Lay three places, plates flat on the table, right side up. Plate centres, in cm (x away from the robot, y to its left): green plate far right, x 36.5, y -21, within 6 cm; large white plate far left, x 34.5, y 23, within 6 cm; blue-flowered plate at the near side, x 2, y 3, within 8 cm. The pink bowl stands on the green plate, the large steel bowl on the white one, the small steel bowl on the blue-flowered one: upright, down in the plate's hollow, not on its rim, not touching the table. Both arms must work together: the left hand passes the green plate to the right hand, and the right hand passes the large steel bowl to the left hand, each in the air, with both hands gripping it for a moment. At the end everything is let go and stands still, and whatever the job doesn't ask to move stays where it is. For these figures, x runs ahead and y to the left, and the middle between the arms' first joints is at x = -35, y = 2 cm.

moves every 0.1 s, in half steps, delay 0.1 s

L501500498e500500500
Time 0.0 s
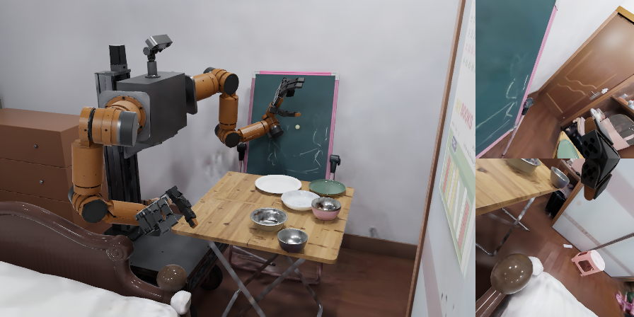C520 R454678565574562472537499593150e368672595 L585621794587538469536408489151e491677824

L506502492503498499500e501500498
L512508484507496499500e504498497
L516510475510496498500e505498498
L522512468513494495500e506498496
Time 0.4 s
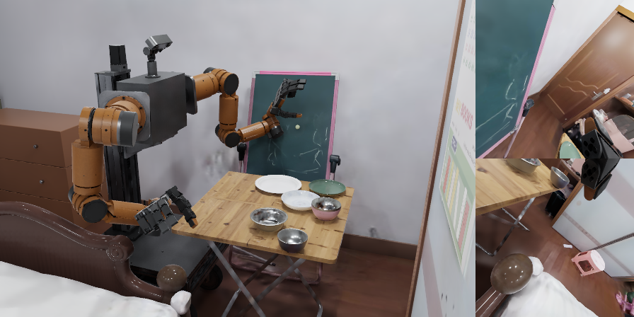C520 R454678565574562472537499593150e368672595 L587623791588538473536408485151e492677823

L525516461516494494500e507498494
L527518453519492493500e509496495
L528518447522492491500e508496493
L527520440526492488500e512496493
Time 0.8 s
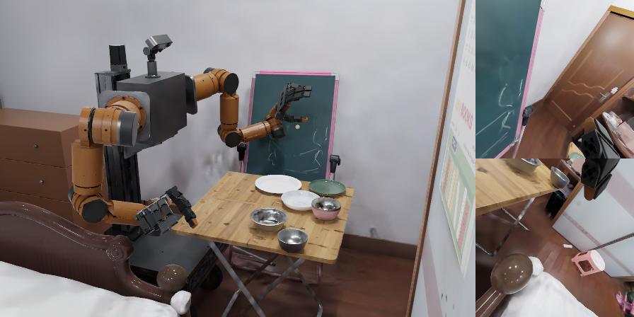C520 R454678565574562472537499593150e368672595 L594627781592536485531409473151e493676822

L526520435529490485500e511496492
L523520429534490481500e511494492
L520520425535492477500e512494493
L515518421537492473500e515494492
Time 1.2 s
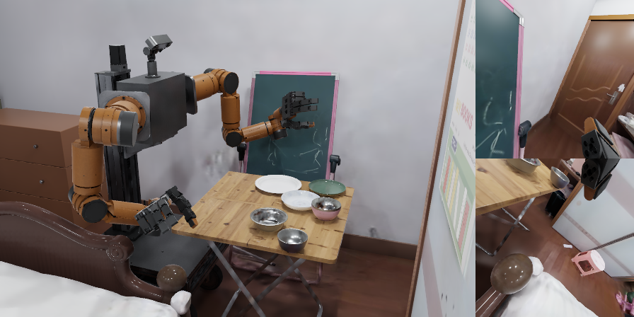C520 R454678565574562472537499593150e368672595 L599632765597523501520415452151e496675820

L511514417540492468500e513492491
L504512413542496462500e517492493
L498508411545496457500e517492493
L490504409547498452500e515492492
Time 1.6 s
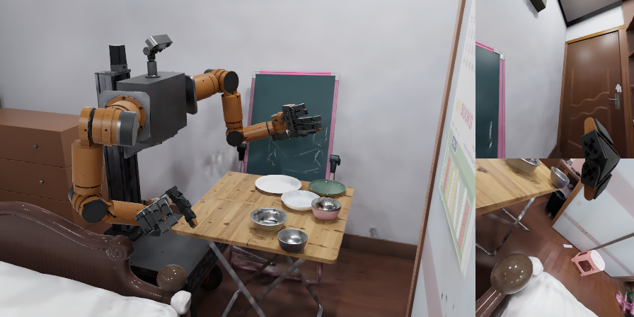C520 R454678565574562472537499593150e368672595 L601635746599490509500433426151e499673818

L478500406547500447500e515490492
L470498404545502442500e514490493
L459498401547506438500e516490494
L448500400548508432500e516490494
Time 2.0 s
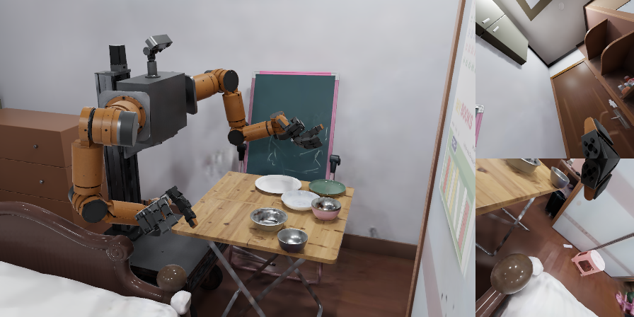C520 R454678565574562472537499593150e368672595 L594635724584445495476471407151e502671817

L438502402548510427500e516490494
L429508402549512426500e518488495
L420512407547516420500e520488496
L411520411546520418500e519488498
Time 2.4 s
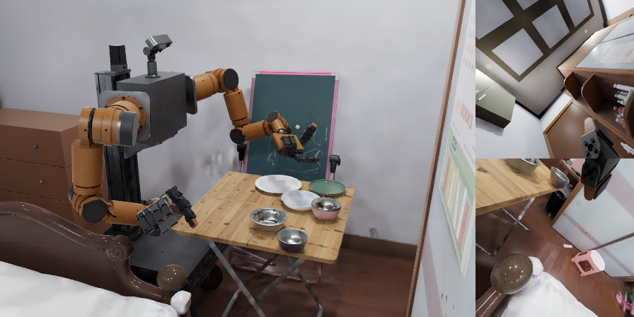C520 R454678565574562472537499593150e368672595 L578636702535415461466527410151e506669816

L408534419548522419500e519488498
L408544428546522418500e519488498
L409552439543524414500e518488500
L413562450543526414500e518488500
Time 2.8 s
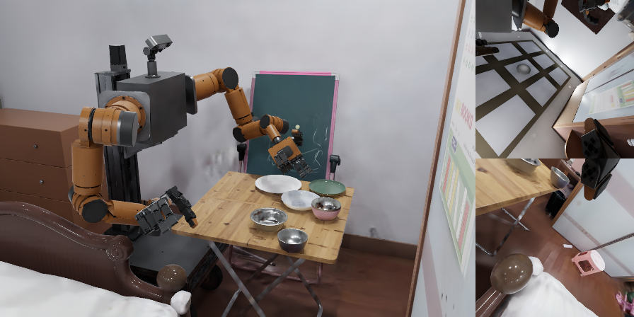C520 R454678565574562472537499593150e368672595 L557646686471434431488575435151e510666815

L423572461543526414500e520486500
L433578473543528414500e520486500
L445580485543528414500e518486500
L461578495540526415500e519486502
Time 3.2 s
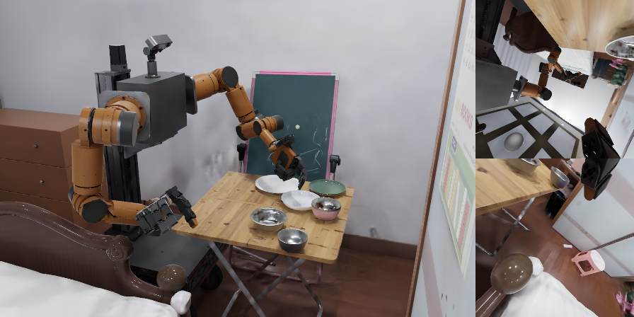C520 R454678565574562472537499593150e368672595 L542664680429497430534586462151e514663816

L472574502539526419500e519486502
L487570509536524420500e518488504
L500562513533524421500e516488503
L507554517534522423500e516488503
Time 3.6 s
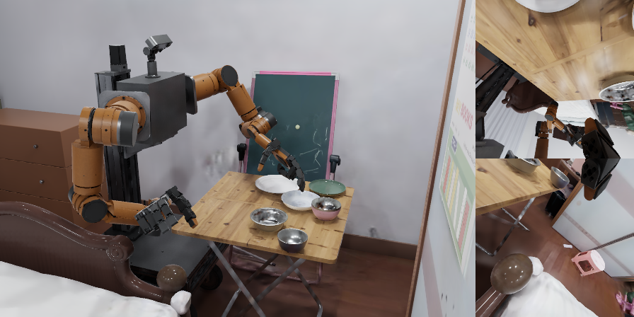C520 R454678565574562472537499593150e368672595 L539681682437562453577558472151e518661816

L516542518533520427500e517486501
L520530518528520431500e516488503
L525520516525518434500e515488505
L528512516522516440500e514488504
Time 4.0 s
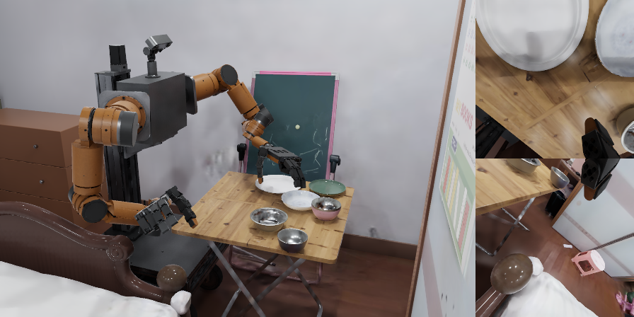C520 R454678565574562472537499593150e368672595 L543688686477595479594515468151e521658817

L526504515521514446500e512490503
L523500511520512450500e510490502
L521496508515512454500e510492502
L516494508512510461500e509492504
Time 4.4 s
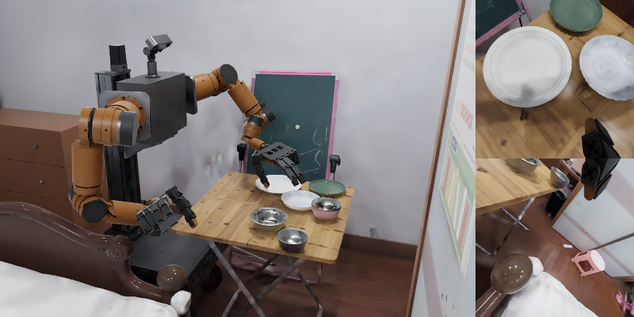C520 R454678565574562472537499593150e368672595 L549689689516598494589483459151e523656818

L513492506510508469500e508494502
L512492503508506475500e506494501
L508494502506504483500e504496500
L504496502504502491500e502498501
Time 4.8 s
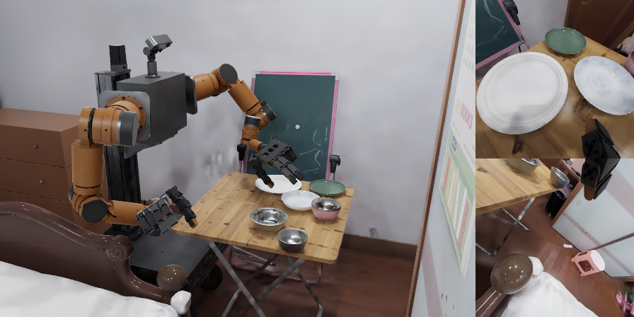C520 R454678565574562472537499593150e368672595 L552687690536593499582468453151e525655818

Le500500500
hold
hold
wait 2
L501502503500500500460
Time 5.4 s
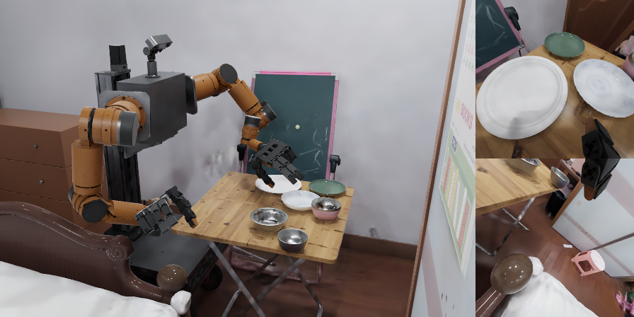C520 R454678565574562472537499593150e368672595 L552687690536593499582468453151e525655818

L503506504500500500460
L506514507500500500460
L509518513500500500460
L510524516500500500470
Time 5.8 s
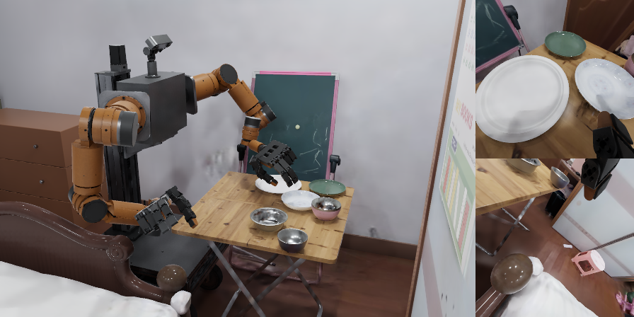C520 R454678565574562472537499593150e368672595 L553689691536593499582468452071e523656820

L510530516500500500470
L508540515
L506548512
L504552506
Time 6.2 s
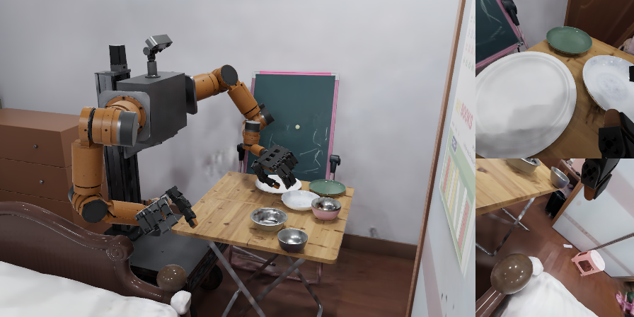C520 R454678565574562472537499593150e368672595 L555697694536593499582467452041e519661822

L504552500
L509542495
L514532493
L512522493500500500482
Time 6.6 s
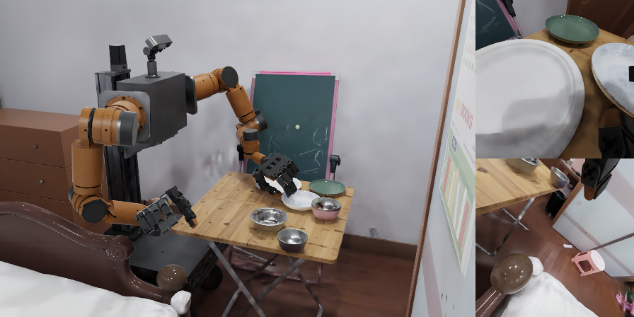C520 R454678565574562472537499593150e368672595 L557707693536593499582468452041e510666820

L512518494500500500482
L508514497501500498485
L504508497501500498485
L501504498500500500496
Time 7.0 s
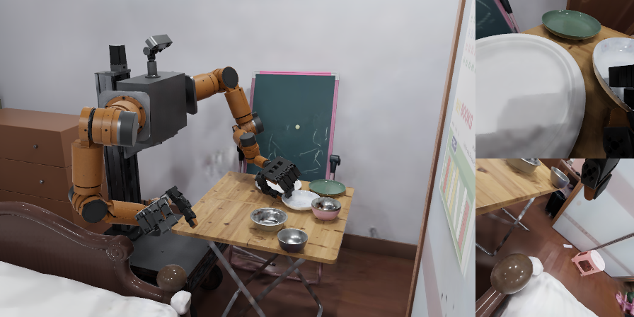C520 R454678565574562472537499593150e368672595 L559710692536593499582467452002e506667817

L500502500
hold
hold
L500492500
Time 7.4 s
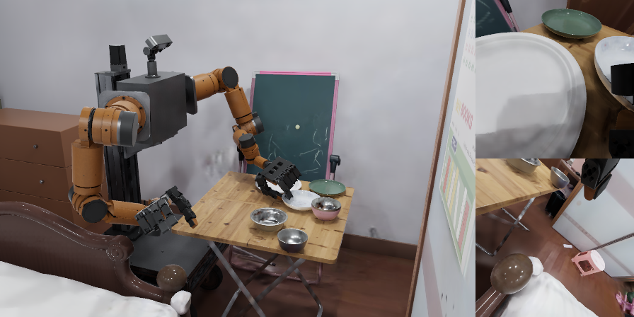C520 R454678565574562472537499593150e368672595 L559710692537593499582467452000e506667817

L500486500
L500474500
L500462500
L500454500
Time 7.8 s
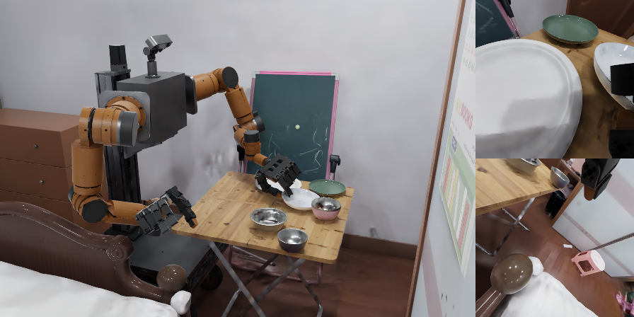C520 R454678565574562472537499593150e368672595 L559704692536593499582467453000e510665819

L501452498
L501460498
L500470500
L500484500
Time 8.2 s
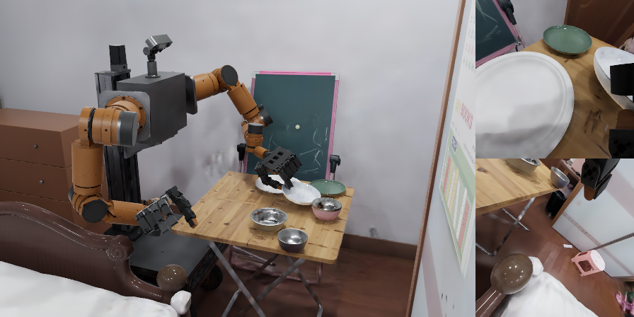C520 R454678565574562472537499593150e368672595 L559696692536593499582467452000e519660821

L501494498
hold
hold
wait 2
R513498495498496504460 L489498499
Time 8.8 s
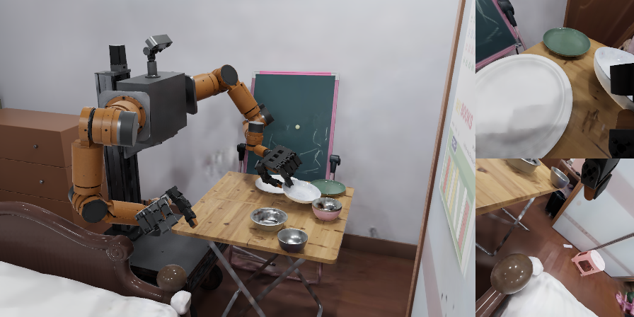C520 R454678565574562472537499593150e368672594 L559695692537593499582467452000e520659821

R528498489497492505460 L478498500
R556496485493482510460 L456498499500498500500
R580496480488472516460 L435496498
R601496488483462523471e508486431 L416498500499498502500
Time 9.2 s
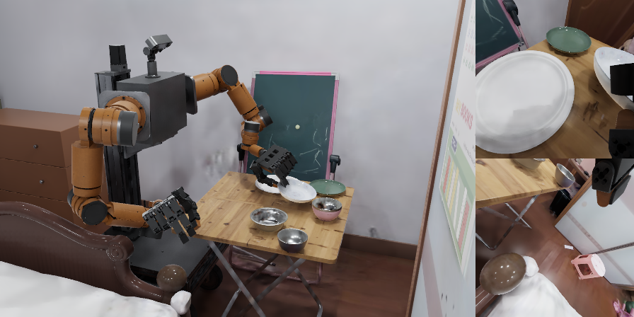C520 R466678562571567479523507597070e370671586 L549694692537593499582467453000e516662820

R616496498480456528471e515480421 L406500502499496502500
R617498509480454528500 L403500505500496500500
R618500523480450528500 L401500508
R613502532479450530500 L401498513499498502500
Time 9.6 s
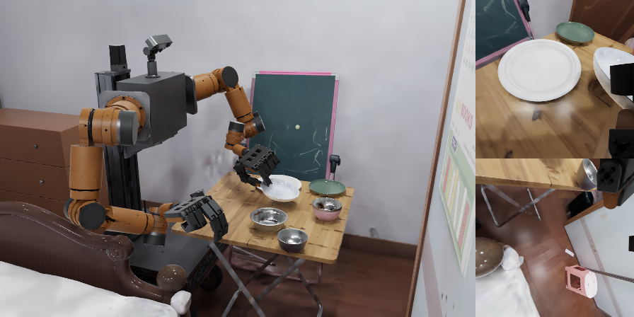C520 R493679565559580492482522596041e376665569 L529694693537593500583467456000e504667819

R610502539479452530500 L404498516499496502500
R609504550479450530500 L406496520
R607506555479450530500 L407496522499496502500e454508498
R599506562480452528500 L417496525e462504495
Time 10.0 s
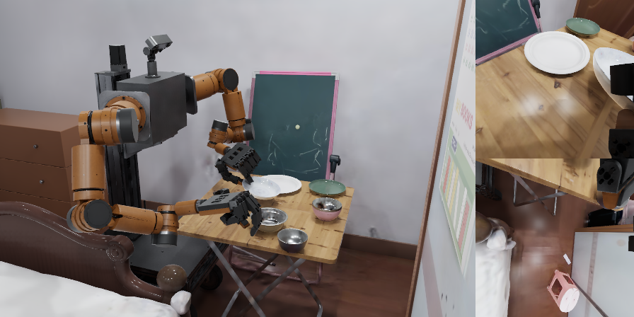C520 R518681577539592498441526576041e389657554 L508693698536593501585467459000e491671820

R594506571480454528500 L425494522500498500500
R579508575482460525500 L448500517
R568506576484464519500 L464500511
R548506563489472515500 L481500507e508496493
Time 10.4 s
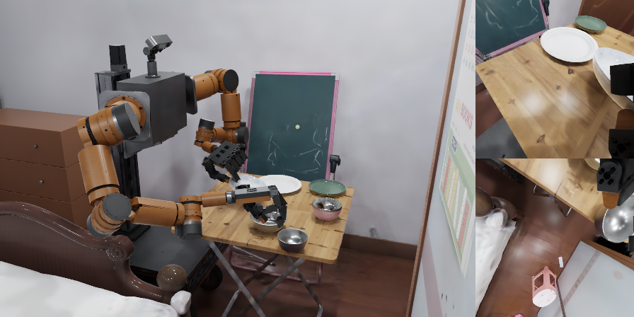C520 R535685594520598495415520549041e405650549 L496692702536593502586467460000e485672820

R530502548493482510500 L492500503e521494488
R514502531496490505500
R507498514
R502502505
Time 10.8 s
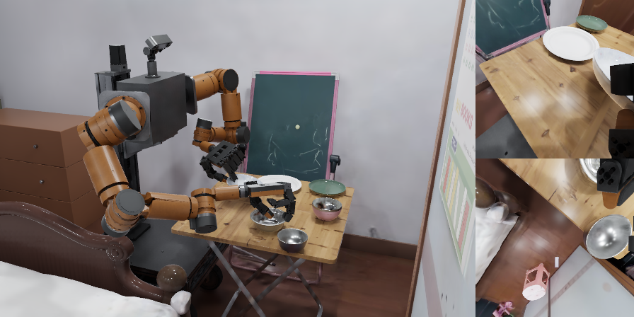C520 R539685601516598493410518541041e413649550 L495692702536593502586467460000e486672819

hold
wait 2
R501508498 L500506500
R502516496 L500512500
R505534494 L498522499501504498500
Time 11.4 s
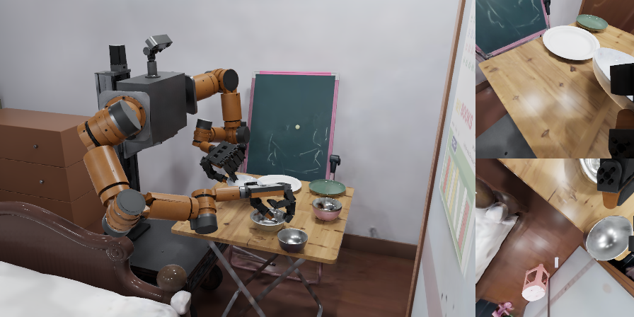C520 R539687601516598493410518541041e414649550 L495693702536593502586467460000e487672819

R507548490499500502500 L498532499e521496499
R509552491 L499536502500502500500e519496498
R511554490 L500534500
R511544492 L502534501
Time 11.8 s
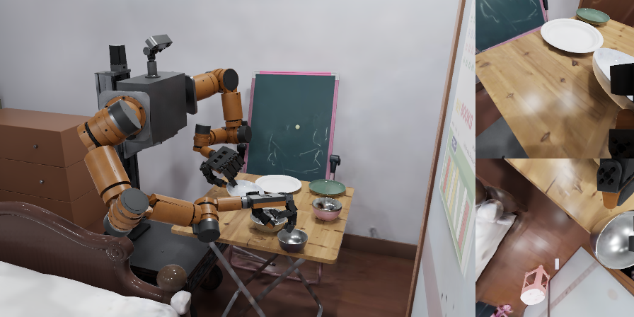C520 R541699599516599494410517541041e417648552 L495701702536593501585467458000e488671819

R510532494 L500532500
R509522495 L500526500
R509514495 L500522500
R506508496500500500466 L500518500
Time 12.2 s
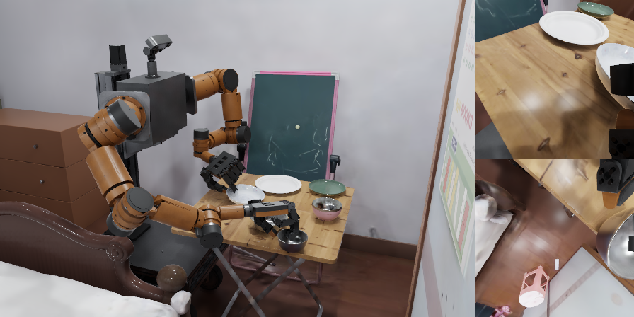C520 R543704598516599493410517541041e420648553 L495707702537593501585467458000e487671819

R504506497500500500466 L499512502
L499508502500502500525
R500500500500500500505 L500504500500502500525
R500498500 L500500500500500500510
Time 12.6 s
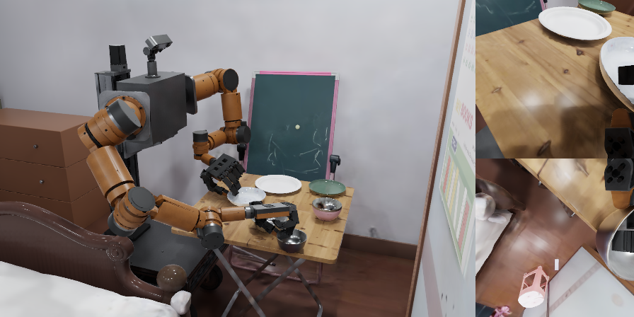C520 R544705598516599493410517541003e420648554 L495709702537593501584467457027e487671819

R500496500 L497498501
R500488500 L492492503
R500478500 L489486504
R500466500 L486474507
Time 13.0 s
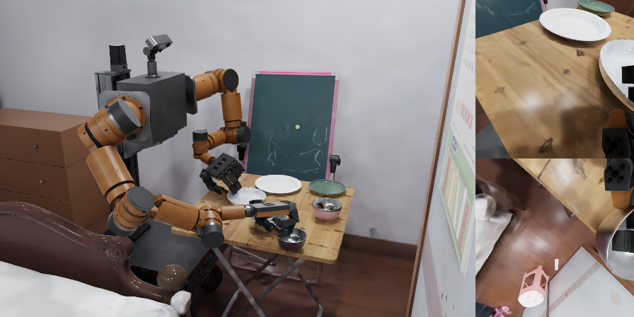C520 R544702598516599493410517541002e420648553 L494707703537593501584467457026e488671820

R500454500 L483464507
R500448500 L498456510500502500516e524496500
R500444500 L511446514500502500516e541494502
R500454500 L543444521500504500500
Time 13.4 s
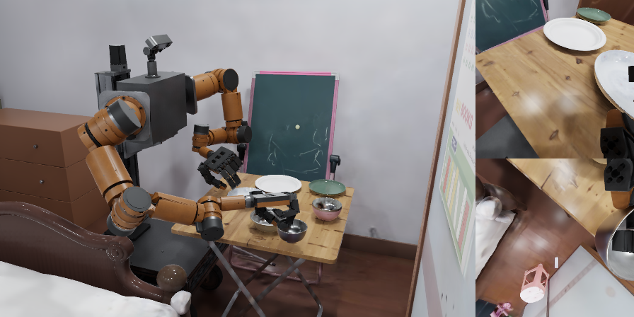C520 R544691598515599493410517541002e418647551 L493697706537593501584467457042e494670822

R502464501 L569446526498506499500
R500478500 L597456533497508496500
R500492500 L613466536499510497500e722354466
L622468538501510494500e713304448
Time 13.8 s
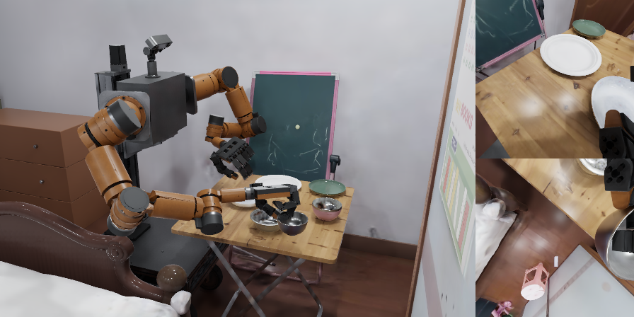C520 R544686598516599493410517541002e417647550 L511689713535594498582469452041e519657825

L637464538499512488500e650316492
L632472538498510490500
L627484540500510491500
L626492542501510494500
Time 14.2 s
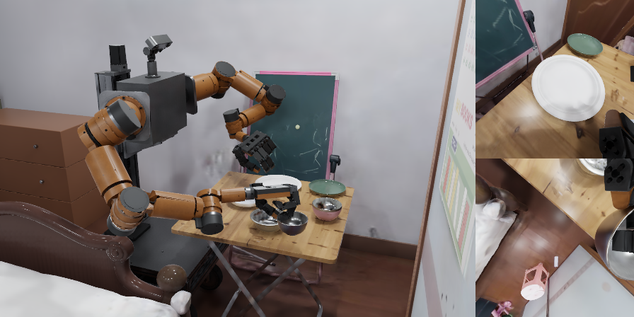C520 R544686598515599493410517541002e417647550 L539684721539592493575464445041e546626829

L626492542501508494500
L627496545501508494500
L625502544500508496500
L623508543501508494500
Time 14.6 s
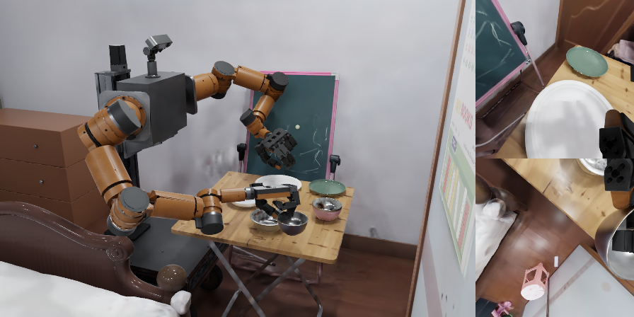C520 R544686598515599493410517541002e417647550 L566683730540591489570462440041e551615844

L622514542501510494500
L615520542501508494500
L607526540501508494500e495526502
L579526529502508496500e493532492
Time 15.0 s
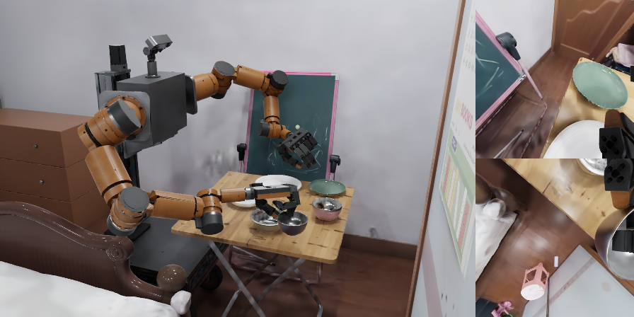C520 R544686598515599493410517541002e417647550 L591687738541590485564460434041e550615848

L560524522502504496500
L533514509
L512510503
L504504502
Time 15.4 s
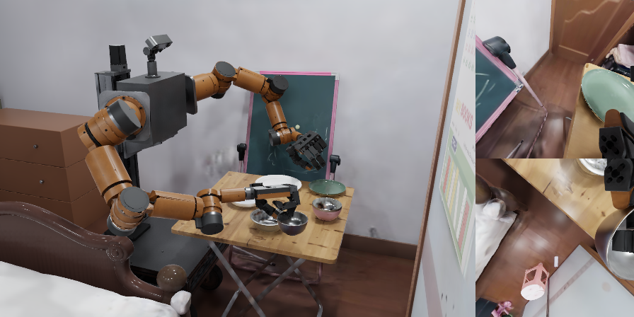C520 R544686598515599493410517541002e417647550 L599691741542589485562459433042e549619846

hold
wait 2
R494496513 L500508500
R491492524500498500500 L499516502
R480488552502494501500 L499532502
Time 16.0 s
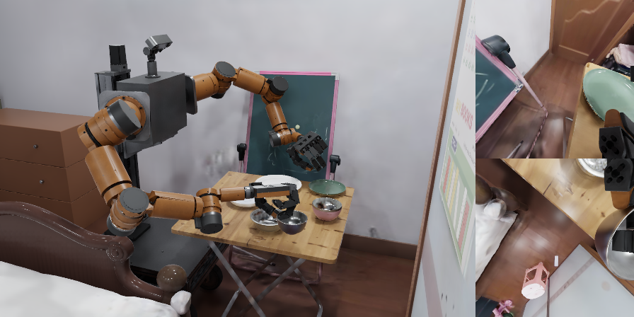C520 R543685600516599493410517540002e416649551 L599693741542589485562459433041e549622844

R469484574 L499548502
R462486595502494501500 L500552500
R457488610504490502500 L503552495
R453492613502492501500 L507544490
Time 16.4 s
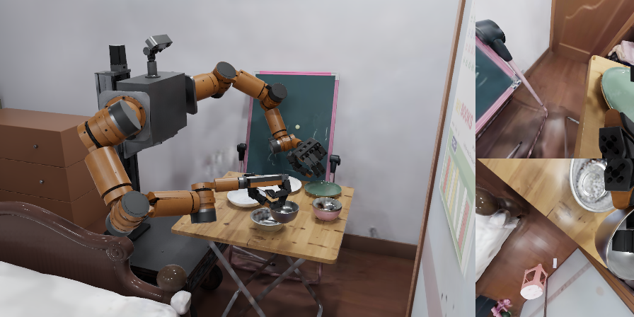C520 R535681619516598493408517535002e416654557 L600703741542589485562459433042e546630839

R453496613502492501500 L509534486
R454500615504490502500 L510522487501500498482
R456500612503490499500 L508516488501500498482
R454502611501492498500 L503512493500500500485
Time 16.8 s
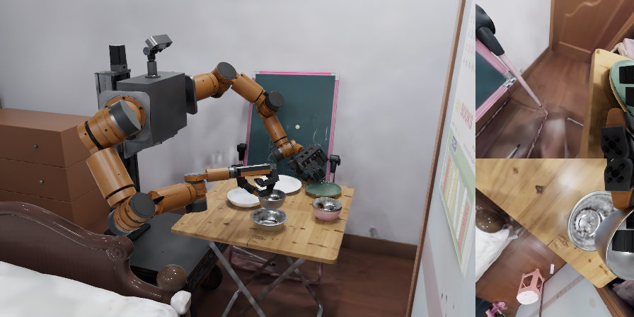C520 R525681643517598495406517530002e418659567 L602709739542589485562459433022e541638831

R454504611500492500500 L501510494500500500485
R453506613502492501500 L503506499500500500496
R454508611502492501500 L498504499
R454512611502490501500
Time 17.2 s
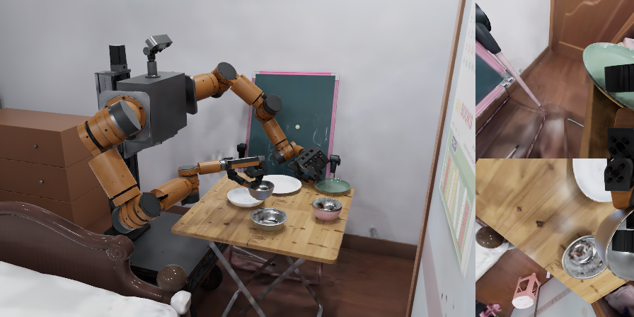C520 R515682668517598495405517524002e420665581 L602710738543589485562459433000e539640827

R455514609500492500500 L500498500
R458516602500494500500 L500492500
R461518597502492501500 L500486500
R469518574500494500500 L500472500
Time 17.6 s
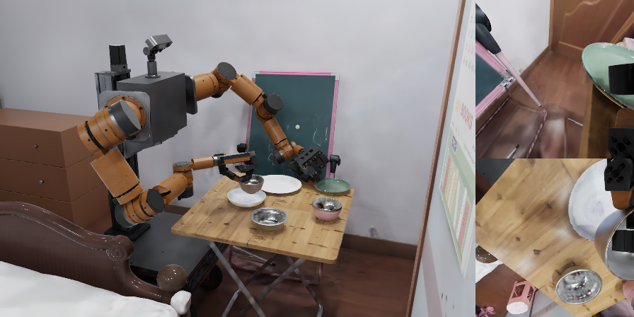C520 R506686690517599497403517519002e421668595 L602709738543589485562459433000e541637830

R478514556500496500500 L502460501
R486510533e514494518 L502448501
R493506514e515492505 L502442501
R497502505 L504450502
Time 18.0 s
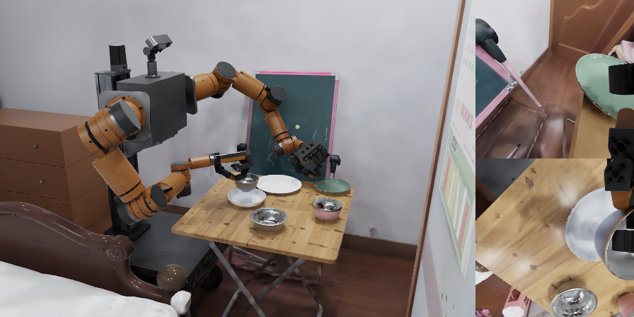C520 R503689698517599497403517517002e422668601 L602699738542589485562459433000e546629837

L500460500
L500474500
L502488501
hold
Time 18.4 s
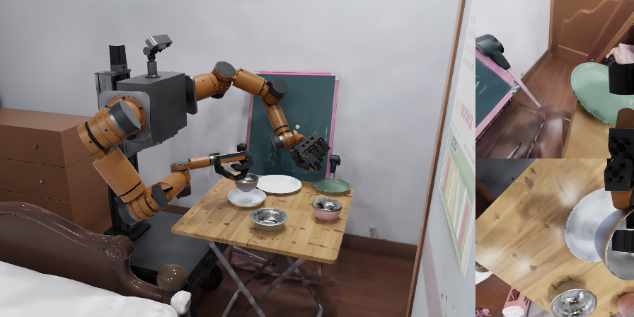C520 R503689698517599497403517517002e423667601 L602693738543589485562459433000e549623841

Re511494496
Re511494496
hold
hold
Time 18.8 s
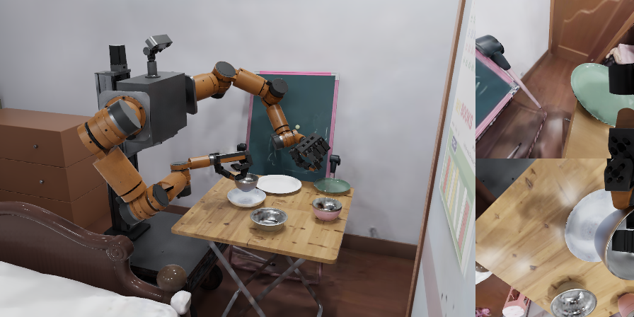C520 R503689698517599497403517517002e424667601 L602693738542589485562459433000e549623841

hold
hold
hold
hold
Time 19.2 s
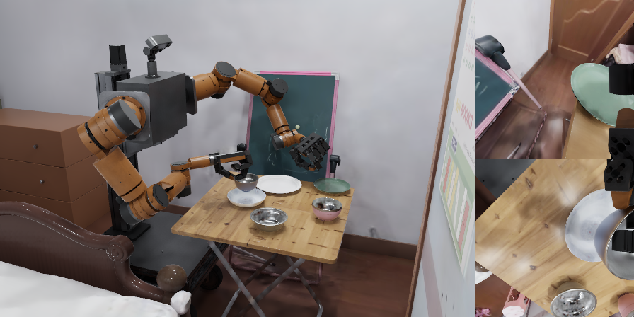C520 R503689698517599497403517517002e424667601 L602693738542589485562459433000e549623842

hold
R500506500 L501498507499496502540
R500512500 L500496513496494503540
R502524501 L500494520496492503514
R502534501 L501492525496490503500
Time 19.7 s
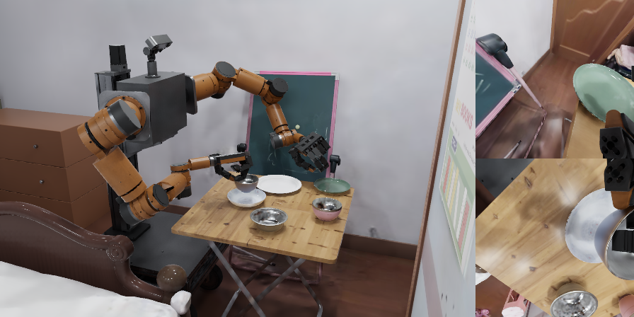C520 R503692698517599498403517517002e424667601 L602692741542589485565459436042e549622844

R500538500 L500494518496494505500
R500542500e509494495 L501498512498496504500
R501534498e512494494 L502498505
R501522498
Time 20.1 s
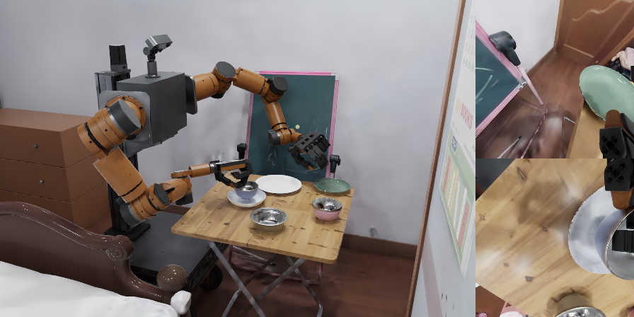C520 R503700698517599497403517517002e425666601 L603691744541590485568459440042e549621847

R500512500498498499524
R500506500500498500524
R500502500500500500506
R500498500
